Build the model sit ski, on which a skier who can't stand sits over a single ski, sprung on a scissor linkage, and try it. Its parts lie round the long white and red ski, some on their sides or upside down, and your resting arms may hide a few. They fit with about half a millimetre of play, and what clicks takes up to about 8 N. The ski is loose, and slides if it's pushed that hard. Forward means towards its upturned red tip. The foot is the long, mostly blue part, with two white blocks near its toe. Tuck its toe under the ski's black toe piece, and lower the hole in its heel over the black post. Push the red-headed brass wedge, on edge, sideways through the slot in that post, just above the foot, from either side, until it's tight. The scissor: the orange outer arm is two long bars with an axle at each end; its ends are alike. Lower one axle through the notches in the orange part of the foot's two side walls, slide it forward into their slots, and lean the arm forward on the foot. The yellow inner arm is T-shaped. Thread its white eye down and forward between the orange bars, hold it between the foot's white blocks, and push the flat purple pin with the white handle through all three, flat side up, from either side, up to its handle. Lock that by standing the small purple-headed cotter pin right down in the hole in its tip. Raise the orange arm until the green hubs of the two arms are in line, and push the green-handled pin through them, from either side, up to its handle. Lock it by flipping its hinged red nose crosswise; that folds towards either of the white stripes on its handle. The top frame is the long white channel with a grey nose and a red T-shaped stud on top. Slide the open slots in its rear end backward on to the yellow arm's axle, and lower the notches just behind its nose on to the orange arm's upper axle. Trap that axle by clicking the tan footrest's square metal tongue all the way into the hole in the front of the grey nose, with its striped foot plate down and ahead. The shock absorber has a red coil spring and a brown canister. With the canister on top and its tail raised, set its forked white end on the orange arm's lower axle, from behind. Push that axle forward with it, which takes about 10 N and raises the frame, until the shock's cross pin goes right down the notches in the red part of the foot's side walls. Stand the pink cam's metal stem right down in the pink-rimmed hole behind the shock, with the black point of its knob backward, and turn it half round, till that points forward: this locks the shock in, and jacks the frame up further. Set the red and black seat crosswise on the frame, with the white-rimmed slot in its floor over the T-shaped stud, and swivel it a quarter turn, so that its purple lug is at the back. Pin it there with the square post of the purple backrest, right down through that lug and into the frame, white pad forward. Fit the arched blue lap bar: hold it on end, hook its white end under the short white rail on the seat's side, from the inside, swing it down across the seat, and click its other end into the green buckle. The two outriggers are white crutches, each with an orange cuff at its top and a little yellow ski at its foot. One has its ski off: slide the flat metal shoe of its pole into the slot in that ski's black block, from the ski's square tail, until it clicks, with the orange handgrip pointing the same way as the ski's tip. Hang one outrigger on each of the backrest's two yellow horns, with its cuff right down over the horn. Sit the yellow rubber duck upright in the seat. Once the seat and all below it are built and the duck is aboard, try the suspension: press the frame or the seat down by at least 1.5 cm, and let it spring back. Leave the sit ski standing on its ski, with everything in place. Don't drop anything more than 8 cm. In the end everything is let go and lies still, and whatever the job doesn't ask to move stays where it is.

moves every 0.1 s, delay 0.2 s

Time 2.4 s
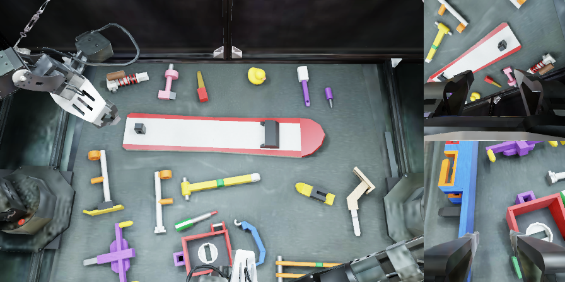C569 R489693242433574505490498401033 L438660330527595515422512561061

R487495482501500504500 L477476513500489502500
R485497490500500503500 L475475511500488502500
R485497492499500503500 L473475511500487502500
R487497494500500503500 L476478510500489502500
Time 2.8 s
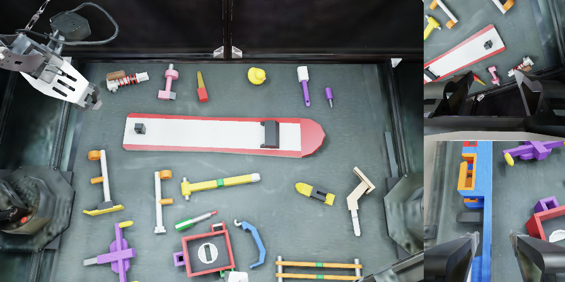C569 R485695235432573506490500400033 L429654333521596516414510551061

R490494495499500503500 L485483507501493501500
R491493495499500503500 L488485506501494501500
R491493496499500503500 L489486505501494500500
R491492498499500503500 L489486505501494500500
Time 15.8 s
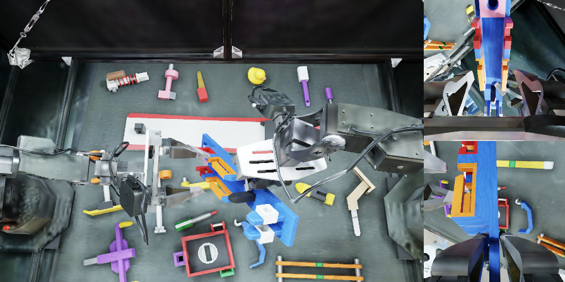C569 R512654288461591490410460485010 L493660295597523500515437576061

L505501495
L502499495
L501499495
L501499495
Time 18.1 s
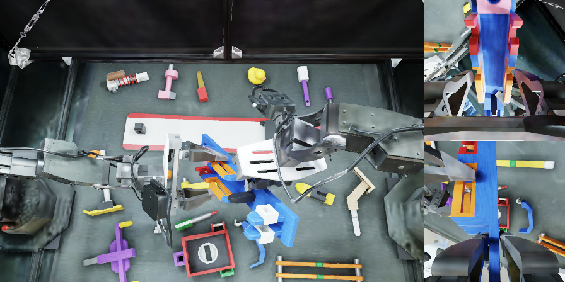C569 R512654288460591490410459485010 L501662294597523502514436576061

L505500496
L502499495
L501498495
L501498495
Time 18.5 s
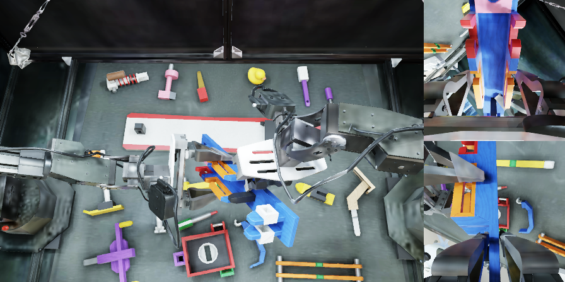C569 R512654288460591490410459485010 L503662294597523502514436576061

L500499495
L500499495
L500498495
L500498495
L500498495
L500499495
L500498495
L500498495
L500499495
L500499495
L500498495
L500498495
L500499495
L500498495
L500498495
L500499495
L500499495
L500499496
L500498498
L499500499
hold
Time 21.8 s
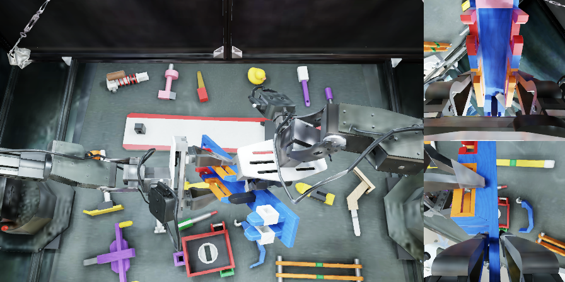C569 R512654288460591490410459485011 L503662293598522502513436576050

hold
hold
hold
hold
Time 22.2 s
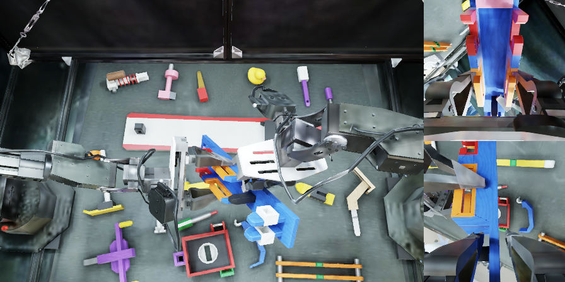C569 R512654288460591490410459486022 L503662293598522502513436576050

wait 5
R503491500
R507481502
R515474511500502500500
R520470518501504500500
R519476519501505500500
R520484523501507499500
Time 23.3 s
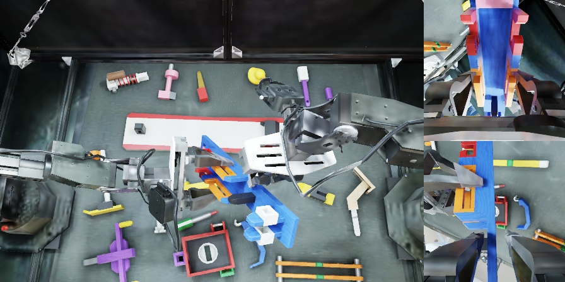C569 R517647291461592490409460488022 L503662293598522502513436576050

R522491528502509498500
R525494534502511497500
R519497524501508498500
R521501524501509497500
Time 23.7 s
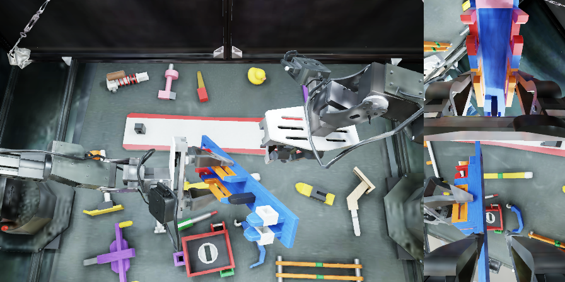C569 R524642300461592496408461496022 L503662293598522502513436576050

R525503525501510496500
R529503530501512495500
R522503522501509496500
R523504520501509497500 L500500502
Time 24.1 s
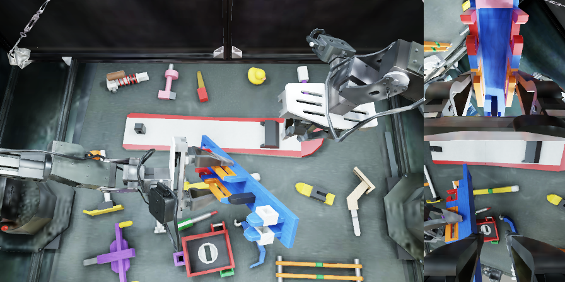C569 R532641309464593502407464506022 L503662293598522502513436576050

R527505521500510496500 L501501503500499501490
R533505527500513495500 L501502504
R526504519500509496500 L501502504499499502490
R527505517500509496500 L502505508499498504490
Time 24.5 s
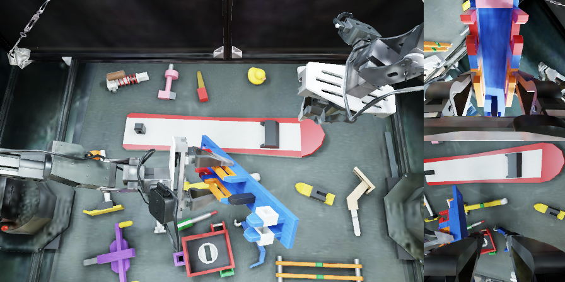C569 R540642317467594507407467517022 L503662293597523502514436576050

R531505518500511496500 L503507514499496507490
R536506521500513495500 L505507519498495507490
R527505516500510496500 L505504516499496505490
R528506512500510495500 L505507520498495507490
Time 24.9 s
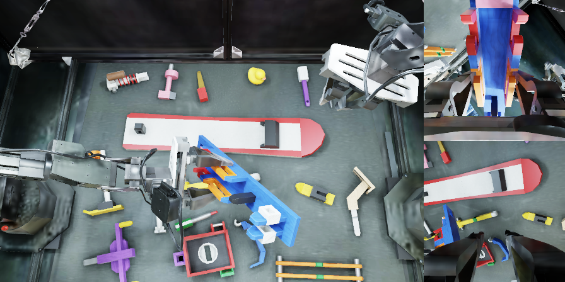C569 R551642324471595512409469528022 L503665295595530503517437576050

R533507512499512495500 L505510522497494509490
R539507515499514495500 L504513528497492512490
R530506512499511496500 L503508523498493508490
R531506509499511495500 L502508522497493509490
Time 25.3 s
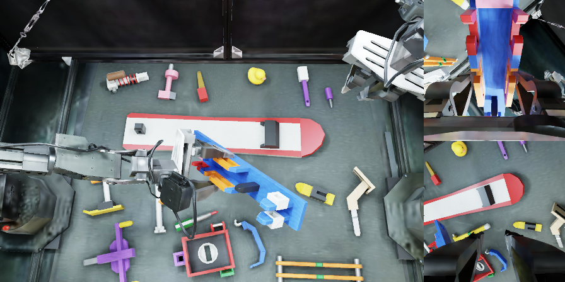C569 R561642329477596516413472540022 L503669301591540508519441578050

R535508508498512495500 L501510523496493510490
R541507509498515494500 L500511527496492512490
R529507507499511496500 L500507522497494508490
R528507504499510496500 L497509524496493511490
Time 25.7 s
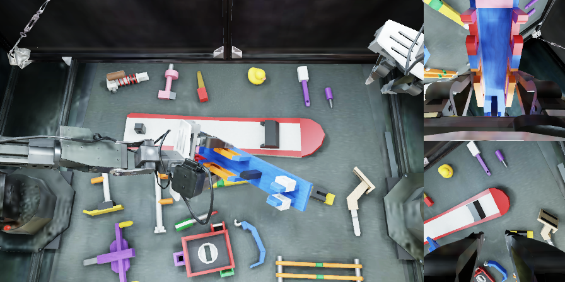C569 R573643332483597519419475552022 L502673307585552513521446581050

R533508503498512495500 L494511529495491514490
R526507502498510496500 L489515534493489518490
R513506501498505497500 L485513536492489519490
R503506499498501498500 L482512533491489519490
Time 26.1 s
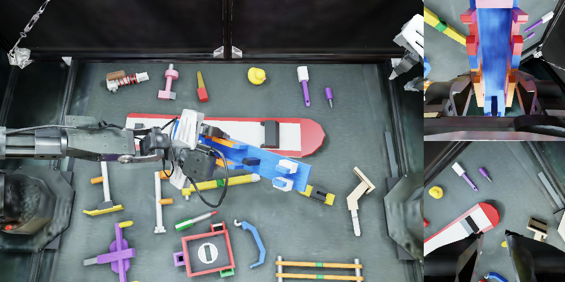C569 R583643333488597521425478563022 L500678315574566516522453586050

R501506499 L480510530491489518490
R501506499 L477507528491489518490
R501506500 L475505526491489519490
R501505500 L474503524490489518490
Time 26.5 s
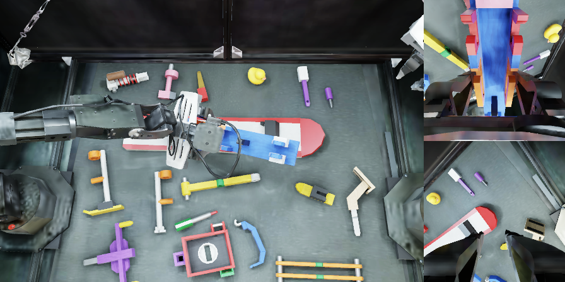C569 R584643333489597521426478563022 L492682324554583517521468592050

R501505500 L472503522490489518490
R500506500497500498500 L471504519489489517490
R500505500 L470505518489489517490
R500506500 L472513515489490516490
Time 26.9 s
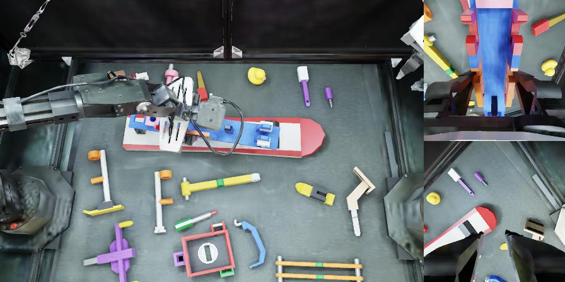C569 R584643333489597521426478563022 L482684330532594511516483597050

R500506501 L477518513490491514490
R500506501 L482519509491493511490
R500506501 L492516508494495507490
R500506500 L500515506497497503490
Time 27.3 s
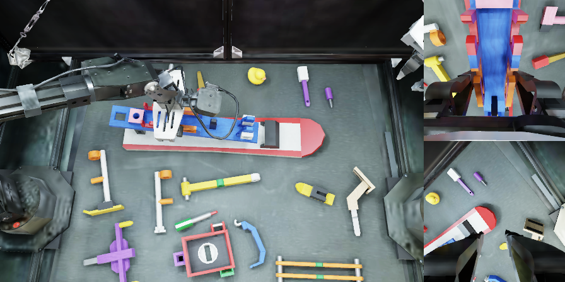C569 R584643333489597520426478563022 L473690334513599502508497600050

R500505501 L504513504499498502490
R500505501 L505507504
R500505501 L505505503
R500505501 L506504503
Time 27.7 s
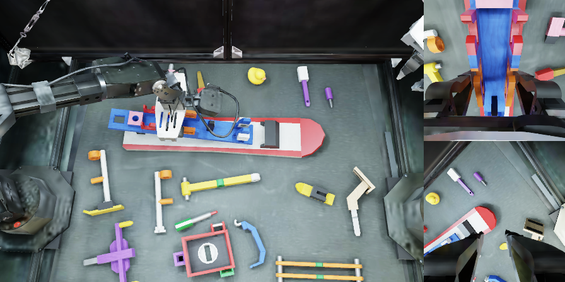C569 R584643333489597520426478563022 L473696334510600500506500600050

R500506501 L507504502
R500505501 L506503502
R500504500 L506502501
R500504500 L506502501
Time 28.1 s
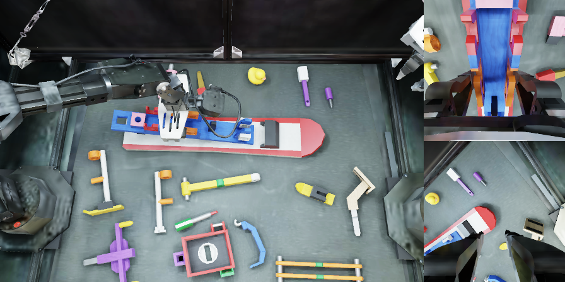C569 R584644333489597520425479563022 L474698335510600500505500600050

R500503501 L506502501
R500504500 L506503500
R500504501 L505501500
R500503500 L503500500
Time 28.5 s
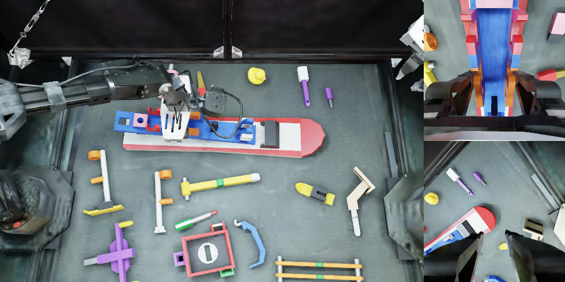C569 R584644333489597520425479563022 L475699335510599500505499600051

R500503500 L503499501
R500504500 L503499501
R500504500 L502499500
R500504500 L502498501
R500504500 L502498501
R500504500 L502498501
R500503501 L502498501
R500504500 L503498501
R500504500 L502499500
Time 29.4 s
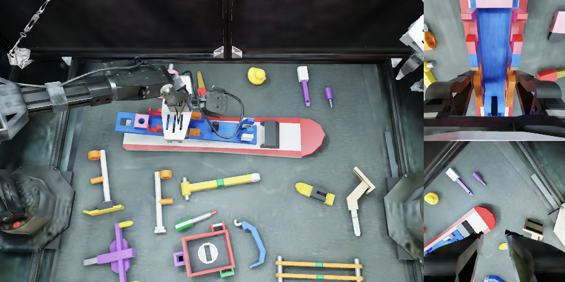C569 R584644333489597520425479563022 L475699335510599500505499600050

R500504500
R500504500
R500503500
R500504500 L500499499
R500503500 L501497499
R501502500 L504498500
R500502500 L507498500
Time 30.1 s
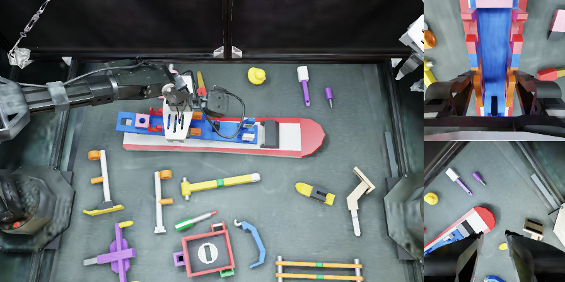C569 R584644333489598519425479563022 L476699335510600500505499600050

R500503500 L509500500
R500503500 L509501499
R500503500 L509500500
R501502500 L509500500
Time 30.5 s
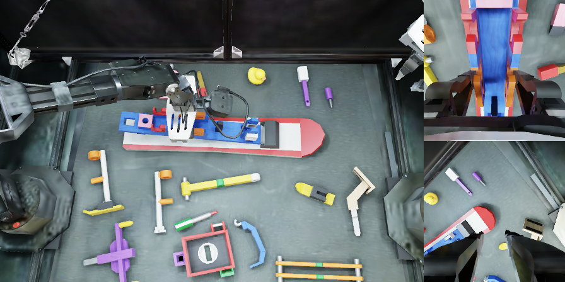C569 R584644333490598519425479563022 L479699335510600500505499600050

R500503500 L509500500
R500502500 L510501499
R500503500 L506502500500500498490
R500502500 L502504500500500496490
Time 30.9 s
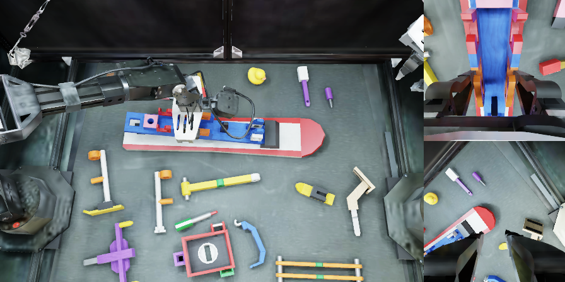C569 R584644333490598519425479563022 L482699335510600500505499600050

R500503500 L499504500499500496490
R500503500 L497505499499500496490
R500502500 L498505499500500496490
R500502500 L498505498500500496490
